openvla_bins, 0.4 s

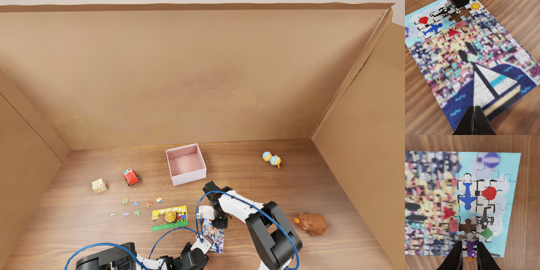R 74 399 835, 0 70 71, 12 -70 70, 13. L 7 482 777, 49 9 87, 74 48 -47, 2. Camera 909, -1 -70 -72

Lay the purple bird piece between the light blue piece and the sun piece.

128 130 129 130 128 127 33 128 128 128 128 128 128 7
